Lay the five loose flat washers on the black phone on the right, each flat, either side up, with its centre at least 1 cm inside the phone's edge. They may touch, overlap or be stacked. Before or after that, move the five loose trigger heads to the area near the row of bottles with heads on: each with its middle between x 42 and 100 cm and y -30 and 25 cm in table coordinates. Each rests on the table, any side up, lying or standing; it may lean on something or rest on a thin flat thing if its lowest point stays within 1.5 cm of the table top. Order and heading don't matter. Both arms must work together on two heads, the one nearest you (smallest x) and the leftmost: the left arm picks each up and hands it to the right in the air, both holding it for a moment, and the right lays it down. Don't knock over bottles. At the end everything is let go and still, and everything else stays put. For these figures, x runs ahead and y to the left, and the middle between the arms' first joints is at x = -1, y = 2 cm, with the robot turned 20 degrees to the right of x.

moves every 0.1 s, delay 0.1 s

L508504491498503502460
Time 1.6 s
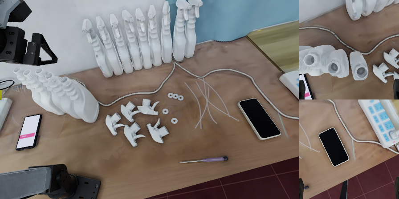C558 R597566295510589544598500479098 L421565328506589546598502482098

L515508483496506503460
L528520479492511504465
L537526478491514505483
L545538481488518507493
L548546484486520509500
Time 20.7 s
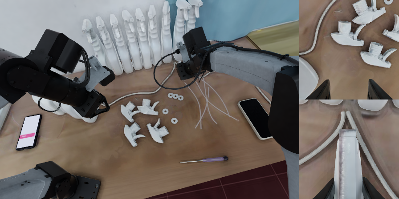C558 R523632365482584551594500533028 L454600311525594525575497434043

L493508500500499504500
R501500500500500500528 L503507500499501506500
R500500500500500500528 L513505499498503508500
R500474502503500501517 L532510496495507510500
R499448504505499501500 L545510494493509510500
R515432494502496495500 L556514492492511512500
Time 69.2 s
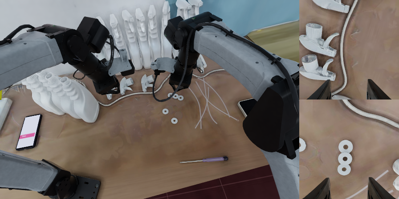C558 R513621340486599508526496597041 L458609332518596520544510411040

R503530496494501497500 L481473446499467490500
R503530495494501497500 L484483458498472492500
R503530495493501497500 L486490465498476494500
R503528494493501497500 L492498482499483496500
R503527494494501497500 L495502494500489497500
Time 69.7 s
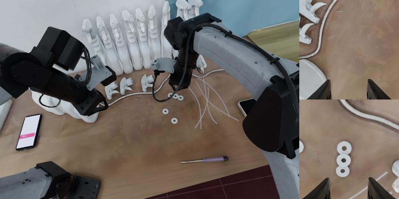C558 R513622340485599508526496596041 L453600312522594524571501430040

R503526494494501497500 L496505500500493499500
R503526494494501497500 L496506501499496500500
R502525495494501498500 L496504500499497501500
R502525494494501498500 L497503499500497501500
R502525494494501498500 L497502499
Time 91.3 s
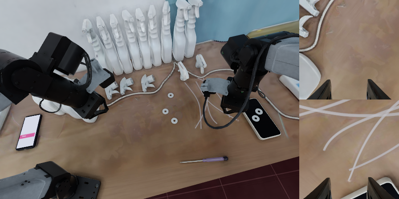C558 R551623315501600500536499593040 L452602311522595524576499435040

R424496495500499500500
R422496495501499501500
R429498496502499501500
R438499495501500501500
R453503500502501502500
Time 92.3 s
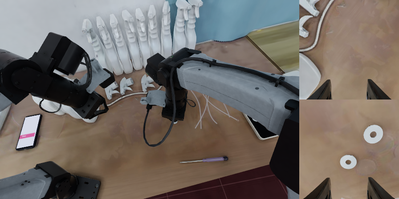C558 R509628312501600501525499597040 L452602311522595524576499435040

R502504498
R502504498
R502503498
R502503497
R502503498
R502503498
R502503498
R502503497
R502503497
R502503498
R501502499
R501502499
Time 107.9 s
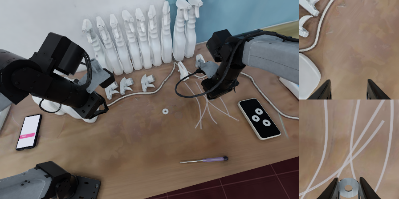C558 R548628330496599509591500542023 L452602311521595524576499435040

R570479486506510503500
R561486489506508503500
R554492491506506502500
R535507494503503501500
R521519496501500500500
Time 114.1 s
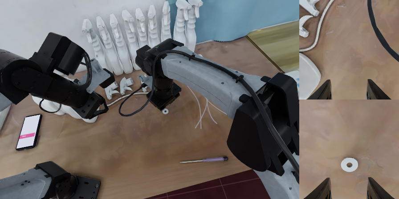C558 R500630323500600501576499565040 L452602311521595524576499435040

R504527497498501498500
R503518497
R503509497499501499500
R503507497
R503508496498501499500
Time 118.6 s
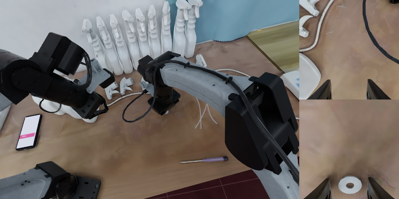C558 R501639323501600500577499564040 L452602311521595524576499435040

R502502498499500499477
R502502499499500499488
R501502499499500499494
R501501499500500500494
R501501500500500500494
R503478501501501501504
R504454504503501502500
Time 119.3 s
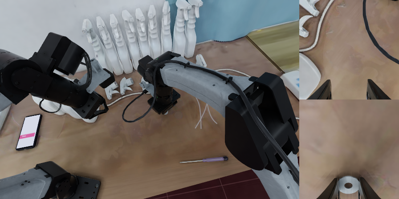C558 R501639322500600500577500564023 L452602311521595524576499435040

R526449500504505503500
R542447503507508505500
R569455494507511504500
R579465491507512504500
R584474484506512503500
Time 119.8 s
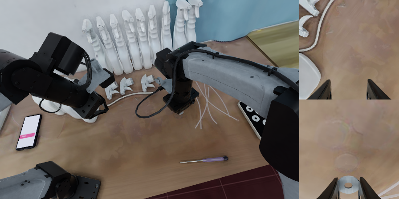C558 R518630317502600497583500556023 L452602311521595524576499435040

R584478483506512502500
R583479483506511502500
R583480484506510502500
R583481484507509501500
R584483484507509501500
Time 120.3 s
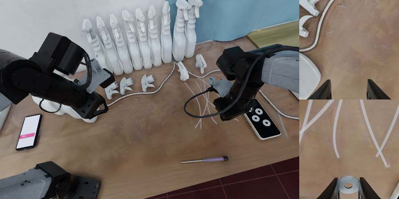C558 R555627307501600496594500535023 L452602311521595524576499435040

R575488486506507500500
R566493489506505499500
R544508493504500499500
R528520496502498500500
R510516499502496500500
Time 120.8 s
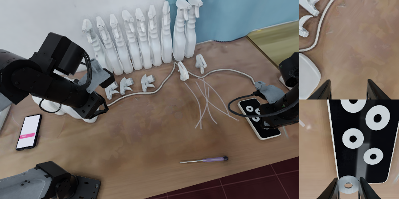C558 R583629300500600498598500520023 L452602311521595524576499435040

R502510501501496500500
R500502503501497499500
R501498505502498499500
R501497505
R501497505502498499500
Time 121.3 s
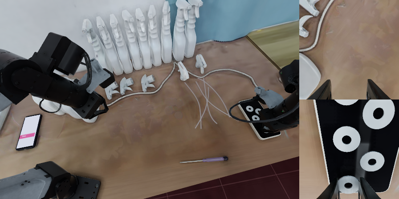C558 R584634299500600497598501522023 L452602311521595524576499435040

R501497505
R501497505
R501496505503498500500
R501496505503498500500
R501496504
R501496504
R501496504
R500496504
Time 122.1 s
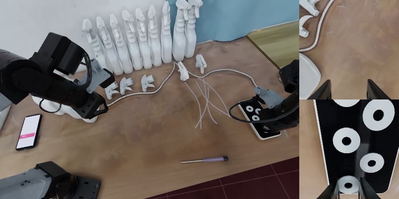C558 R584634299500600497597501522023 L452602311521595524576499435040

R501496504
R501496504502499499518
R501496504502499499518
R501496504502499499511
R501496504
R501496504
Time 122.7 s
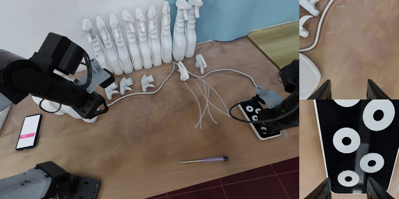C558 R584634299500600497597501523040 L452602311521595524576499435040

R501496504
R501478507504499499500
R502461510507499499500
R507443509508500499500
R512432505508500498500
R516436500507500499500
R519444496506500499500
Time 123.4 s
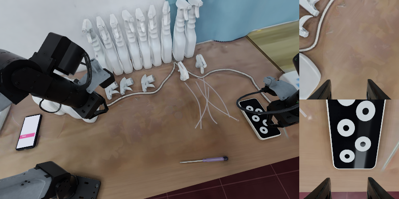C558 R586619299500600499597500523040 L452602311521595524576499435040

R516457495505499499500
R513465496505499499500
R506484498502499499500
R501499499499499500500
hold
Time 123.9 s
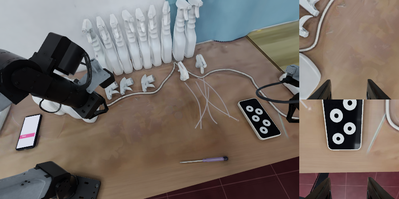C558 R590608297500600501597499523040 L452602311521595524576499435040

hold
R500501498
R500501498
hold
hold
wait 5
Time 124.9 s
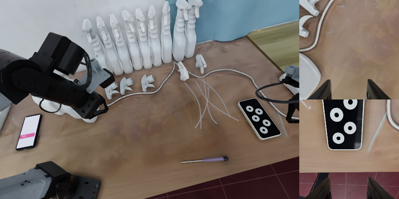C558 R590608297500600500597500524040 L452602311521595524576499435040

hold
hold
hold
hold
hold
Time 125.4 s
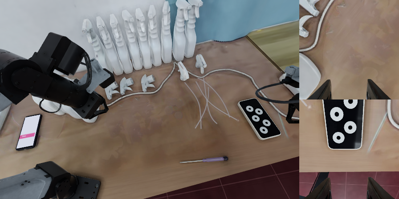C558 R590608297500600499597500524040 L452602311521595524576499435040

hold
hold
hold
hold
hold
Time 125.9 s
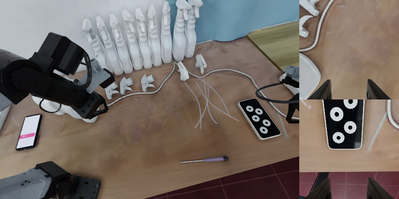C558 R590608297500600499597500524040 L452602311521595524576499435040

hold
hold
hold
hold
hold
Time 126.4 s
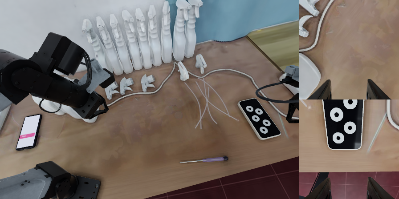C558 R590608297500600500597500524040 L452602311521595524576499435040

done
